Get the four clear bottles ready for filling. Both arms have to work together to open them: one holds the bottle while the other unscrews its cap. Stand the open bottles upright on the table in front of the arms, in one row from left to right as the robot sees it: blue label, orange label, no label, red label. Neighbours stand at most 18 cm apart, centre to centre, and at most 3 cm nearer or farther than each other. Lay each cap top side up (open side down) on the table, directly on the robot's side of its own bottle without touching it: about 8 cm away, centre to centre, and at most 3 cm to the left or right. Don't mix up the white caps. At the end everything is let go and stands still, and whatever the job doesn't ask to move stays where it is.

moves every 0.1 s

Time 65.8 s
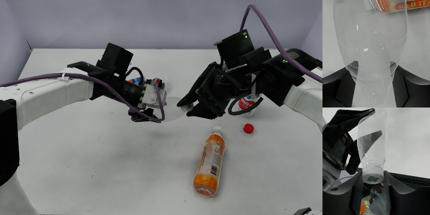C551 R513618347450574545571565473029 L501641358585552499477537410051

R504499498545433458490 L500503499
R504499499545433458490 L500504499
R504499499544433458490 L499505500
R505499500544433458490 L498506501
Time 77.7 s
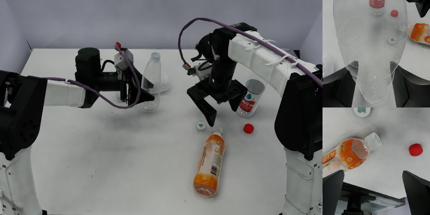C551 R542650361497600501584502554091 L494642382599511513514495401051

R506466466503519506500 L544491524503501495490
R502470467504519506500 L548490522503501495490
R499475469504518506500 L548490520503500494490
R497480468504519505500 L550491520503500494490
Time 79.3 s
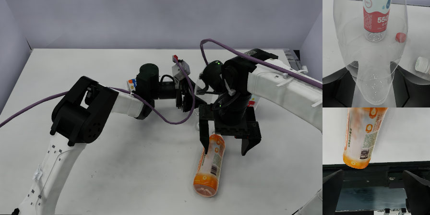C551 R539648332501600501599500489091 L536656387600500507507494400051

R486505502506516502500 L505495507505498496490
R487504502506513502500 L505494506504498496490
R488504501505512502500 L504496506504499497490
R489502501505509501500 L504496506503499497490
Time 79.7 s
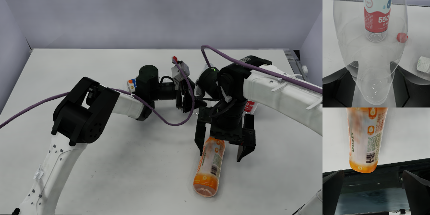C551 R537651331502600501597499476091 L536656387600499508508495400051

R490501502505508501500 L504496505503499498490
R490501502505507501500 L504496505503499498490
R490503501504507501500 L504496505503499498490
R490504500504507501500 L504496506503499498490
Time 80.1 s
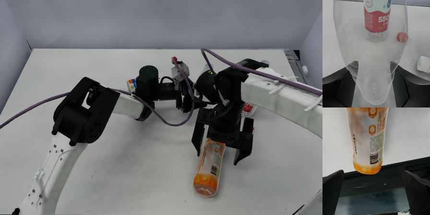C551 R535652331503600502595498468091 L536656387600499508508495400051

R491502501504505501500 L504496505503499498490
R493501502504503501500 L504496505503499498490
R495499504504501501500 L504496505503499498490
R496498504504500501500 L504496505502499498490
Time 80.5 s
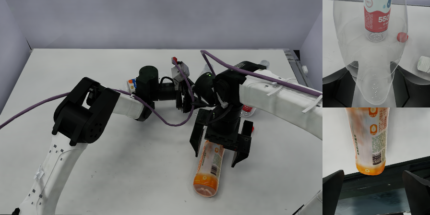C551 R534653330503600502593498464091 L536656387600499508508496400051

R496498503504499501500 L504496505502499498490
R496498503504499501500 L504496505502499498490
R496498503504499501500 L504496505502499498490
R496498503504499501500 L504496505502499498490
R497498503503499501500 L504496505
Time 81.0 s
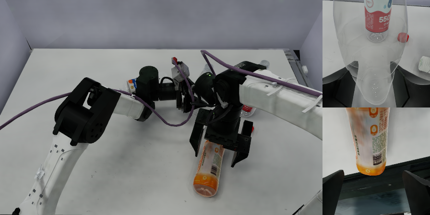C551 R534653331503600502593498464091 L536656388600498508508496400051

R497498503503498501500 L503495504
R497498502503498501500 L502496502
R497498502503498501500 L502496501
R497498502503498501500 L502497501
R497498502503498501500 L502497501
R497498502503498501500 L502497501
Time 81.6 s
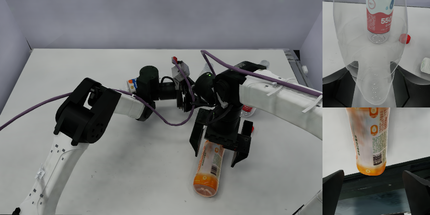C551 R534653331502600502593498464091 L536656389600497509508496400051

R497498502503498501500 L502497500
R497498502503499501500 L502497500
R498498502 L502497500
R499497501 L502497500
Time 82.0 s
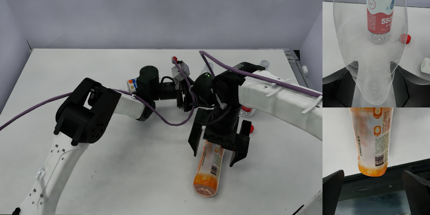C551 R533653331502600504594499465091 L536656389600497509509497400051

R500497501 L502497500
R500497500 L502497500
R500497500 L502497500
R500497500 L501498499
R500497500
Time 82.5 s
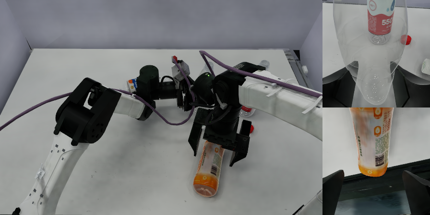C551 R533653331502600504594500465091 L536656389600497509509497400051

R500498500
R500498500
hold
hold
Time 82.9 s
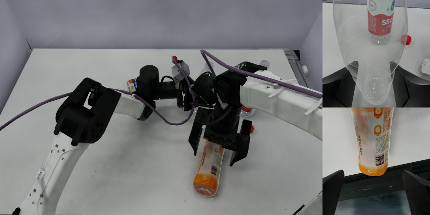C551 R533653331502600505594500465091 L536655389600497509509497400051

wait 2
L501503499
L500506499
L500506500500500500540
L500507500500500501540
L500507499499500501538
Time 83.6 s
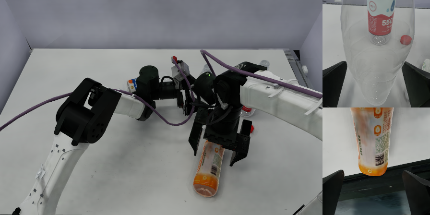C551 R533653331501600505594500465091 L536655389600496509509498400088

L500506499499500501505
L500506500
L500506500
L500506500
R500509502 L494503499499500502500
R500518504 L487500499499500504500
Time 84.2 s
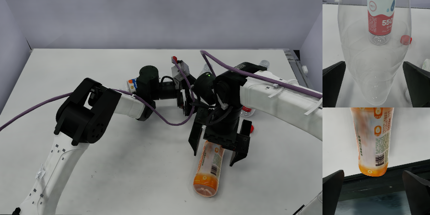C551 R533654331501600505594500465091 L536656389600496509509498400091

R500532505 L477499497499500506500
R499541507 L468497496498500508500
R499545509 L457483497500500509500
R498546510 L452468498502501509500
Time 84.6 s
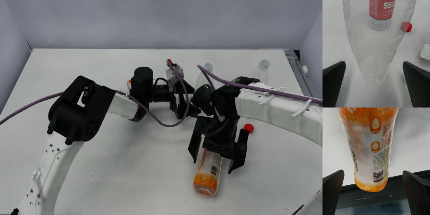C551 R534664330502600504594500465091 L528659389599505512512494401091

R497533510 L464468496504502507500
R497525510 L471465494502503508466
R498521509 L476469490498504509466
R500517507 L475469486493504512474
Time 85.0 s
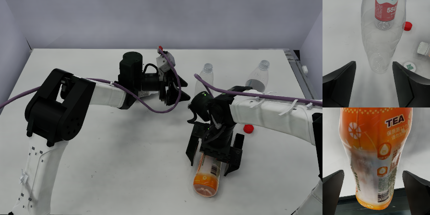C551 R533670332501600506594502465091 L521650390599509513513498401058

R502514504 L473460487493503512500
R502509503 L472451488493502511500
R502507503 L475446488495502510500
R503507502 L481458487495503507500
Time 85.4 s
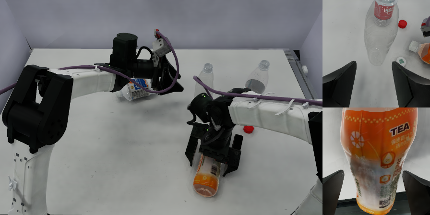C551 R532672332500600507594502465091 L515638390597521513515493401057

R503507501 L482466484495502507500
R504507501498499498500 L483474483494502507500
R504507501498500498500 L482475484494501507500
R504507500498500498500 L483470487497501505500
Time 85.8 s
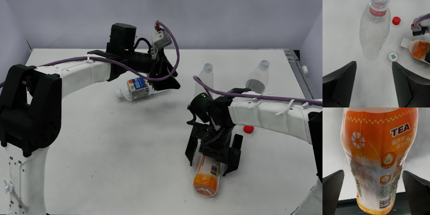C551 R532672333500600507594502465091 L512634387595528511515488402057

R503507500497500498500 L484468489499501504500
R503507500497500498500 L485469489
R503507500497500498500 L487472490500501502500
R503506500 L488474489500500502500
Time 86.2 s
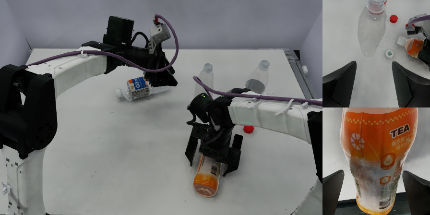C551 R533672333500600507594502465091 L510630386594532510515486402057

R503506500 L488473490
R503505501 L488472491501500501500
R502503501 L489471492
R502502501 L490473493
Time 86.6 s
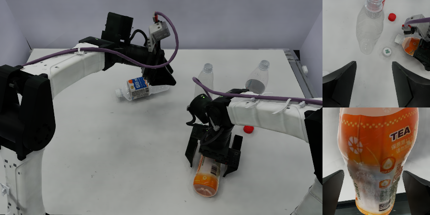C551 R533673332501600506594501465091 L509628385593534510516485403057

R502502501 L491476493
R502502501 L492478494
R502502501 L493478495503501499500
R502502501 L493478495503501499500
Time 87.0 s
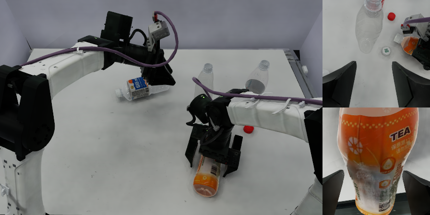C551 R533673332501600506594501465091 L508628384593535510516484403057

R502502502 L493477495503501499500
R502501502 L493478495503501499500
R501499502 L493479495503501499500
R500498502 L494479495503501499500
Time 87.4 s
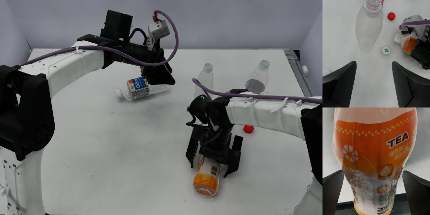C551 R533674332502600504594500465091 L508628384593536510517484403057

R500498502 L494480495503501498500
R500498502 L494479496504501498500
R500498502 L494480495504502498500
R500498502 L494480495504502498500
R499498501 L494479495504502498500
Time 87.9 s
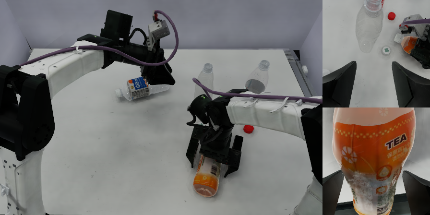C551 R534674332502600505594500465091 L508628384593536510517484403057

R498498501 L494479495503501498500
R498498501 L494479495503501498500
R498499501 L494479495503501498500
R500500500 L500500500500500500500
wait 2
L500498498
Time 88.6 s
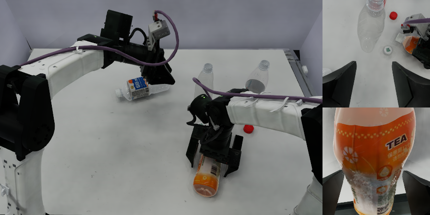C551 R534674333502600505594500465091 L508628385592536511518485403057

L500498498
R499499500 L500498498
L500498497
L500498497
L500498498
L500498498
L500498498
L500498498
L500498497
R499499501 L500498498
R499499501 L500498498
R499499501 L500498497
R499499501 L500498497
R499499501 L500498498
L500498498
L500498498
L500498498
L499492496500502499500
L496482494502502498500
L494477493503503497500
L494478493502503497500
L495479493503502497500
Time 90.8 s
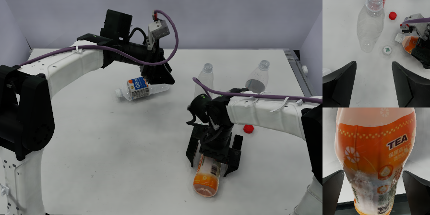C551 R533674333502600505594500465091 L508628385593536511517485403057

L495479494503502498500
L496480493503502498500
L496480494503502498500
L496480494503502498500
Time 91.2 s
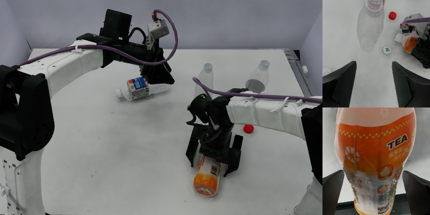C551 R533674333502600505594500465091 L508627385593536510517485403057

L496480494503502498500
L496480494503502498500
L496481494503502498500
L496481494503502498500
L496480494503502498500
L496480494503502497500
L496480494503502497500
L496481494503501497500
L500500500500500500500
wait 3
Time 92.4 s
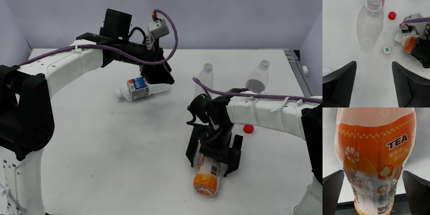C551 R533674333502600505594500465091 L508627385593536510517485403057

R499499500500500500460
R499499500500500500460
R499499500500500500460
R500500499500500500460
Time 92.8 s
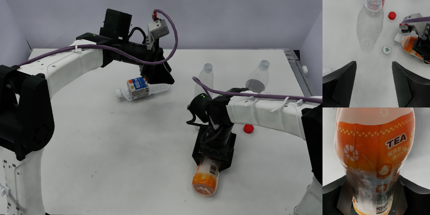C551 R533673333502600505594500465053 L508627385593536510517485403057

R500500499500500500460
R500500499500500500460
R500500499500500500460
R500490499 L499498497
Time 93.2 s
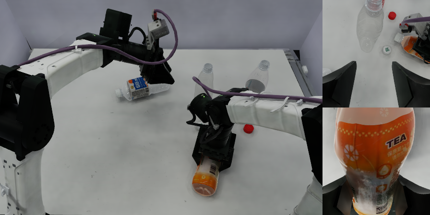C551 R533673333502600505594500465053 L508627385593536510517485403057

R501480499 L499496494499500501500
R500466500 L499495492498500502500
R500455500 L499494489498500503500
R502455498 L499492488498500503500
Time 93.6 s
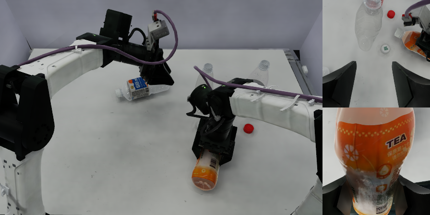C551 R532664335500600507594502465053 L507628384592537509517482403057

R507462500505496497490 L499488487499500503500
R512470503510492493490 L498484486500500503500
R515475509515488490490 L498481483500500504500
R515476516520485488490 L498478480500500504500
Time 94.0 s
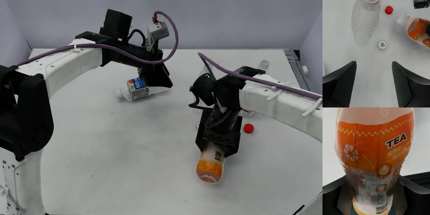C551 R534655336503599515596501471053 L506628382591541508518479404057

R513479522522484488490 L498476478500500505500
R513482525524484488490 L498477477500501505500
R511486530525484488490 L497478477499500506500
R510490532526484488490 L496480476499500506500
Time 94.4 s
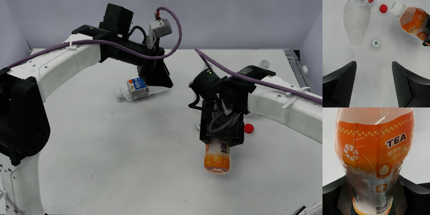C551 R537648341508593536599497485053 L506624377589544507519478404057

R511496530526485486490 L494481475498500506500
R510498530526485486490 L493481475498500506500
R508495529527486486490 L493480476499500506500
R506491530529487486490 L493481476499500506500
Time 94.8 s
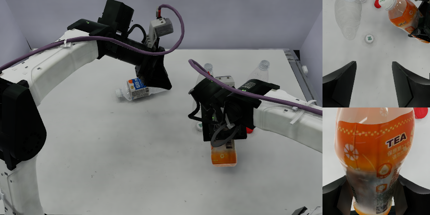C551 R540648346511583555599487498053 L505621372587549506520476405057

R503487528530487487490 L493482476499500506500
R502485526530488487490 L492482476498500506500
R500482524530489487490 L492483477498500506500
R498480522530490487490 L492483476498500506500
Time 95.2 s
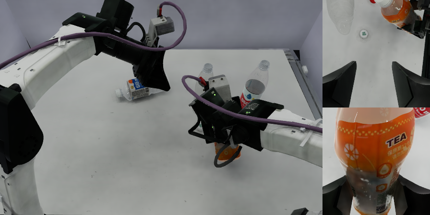C551 R540647350511569572597477507053 L504618369585552505522474406057

R495480519530490487490 L492484474498501506500
R493480515530490487490 L493484473498501507500
R492481511529490487490 L494484471498501507500
R491481508529491487490 L494485471498501507500
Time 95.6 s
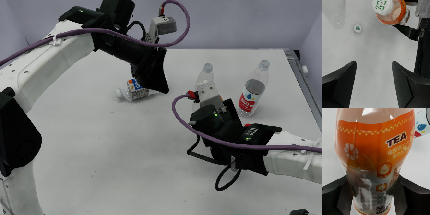C551 R538644351507548588590460515053 L503615363582557503523472407057

R490481504528492487490 L494487469497501507500
R490482500527493488490 L494487469497501507500
R491483495525494489490 L495488469497502507500
R493483491524495490490 L496489468497502508500
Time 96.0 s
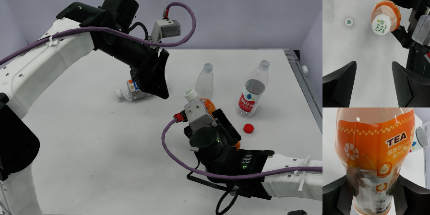C551 R534644349500528596581443517053 L503614356579562499523470407057

R495484488522496491490 L497490468497502508500
R496485485520497491490 L497492469497502508500
R498487483517498492490 L497494471497501508500
R499489483514499493490 L497494475497501507500
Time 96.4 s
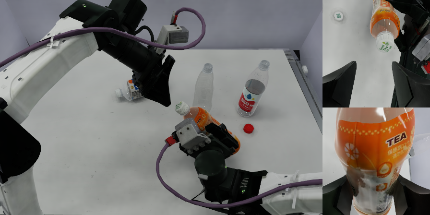C551 R532642344494513599572431513053 L504613350574567495522469407057

R502490486511500496490 L497494479498500506500
R504492491508502499490 L498494481498500505500
R506495495506503501490 L499496482498500505500
R506498498504503502490 L499496483498500504500
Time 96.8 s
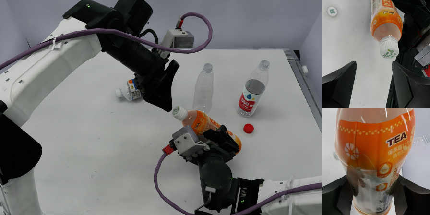C551 R531639342494506600569428508053 L505613346571570493522469408057

R505501498502502501490 L500497484499501504500
R504503498 L500498485499501504500
R504503498 L500498485499500504500
R504503498 L500497487499500504500
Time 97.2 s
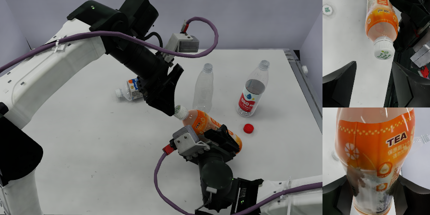C551 R531638342495505600569428507053 L506614344570571492521468407057

R503503498 L498497490499500503500
R504503498 L497496492
R504503498 L496497494
R503503498 L496498494
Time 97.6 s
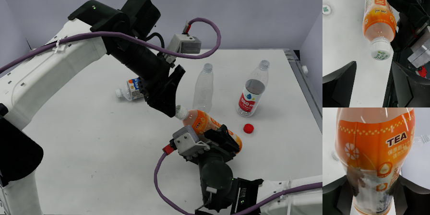C551 R531638342495505600569428507053 L507614343569572491521469407057

R504503498 L496498494
R503503498 L496498494
R503503498 L497498494
R503503498 L497498494
R503503498 L497498494
R503503498 L496498494
R503503498 L496498494
R502503498 L497498494
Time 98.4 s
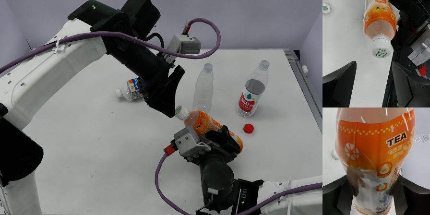C551 R532639342496505600570429506053 L506614343569572491521468408057

R501502499 L498498495
L498497495
L498497495
R500502500 L498497495
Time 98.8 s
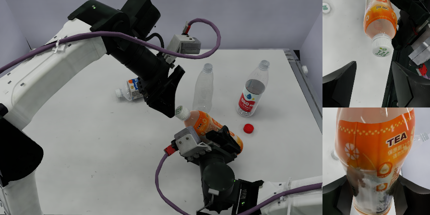C551 R532639342496504600570429506053 L506614343569572491522468408057

R500502500 L498497495
R500502500 L498497495
L498497496
L498497496
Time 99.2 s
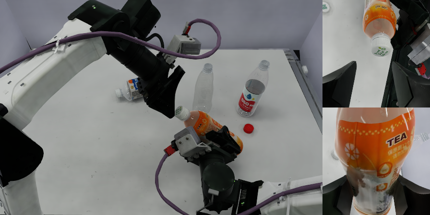C551 R532639342496504600570429506053 L506614342568573491522468408057

L499497496
L499497497
L499497497
L499497497
L499497497
L499498497
L499498497
L498498497
L499498497
L506503497
L512508498
L515510499
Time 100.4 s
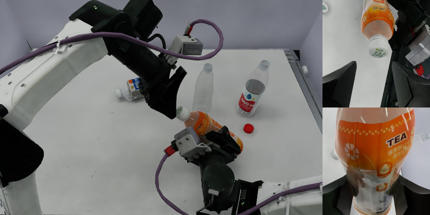C551 R532639342496504600570429506053 L507614342568573491522468408057

L516514500
L513517502
L511520503
L510520502
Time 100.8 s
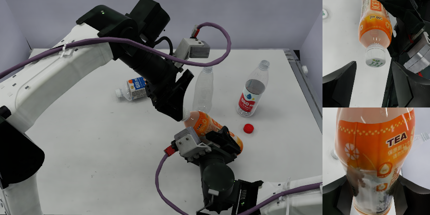C551 R532639342496504600570429506053 L511615341569572492521469407057

L510519502
L508518502
L508517502
L508518502
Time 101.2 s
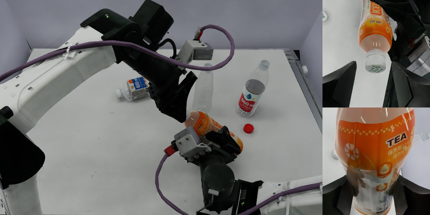C551 R532639342496504600570429506053 L513616341569572492521470407057

L507519502498499502500
L506519501498499502500
L504518502498499502500
L503516502498499502500
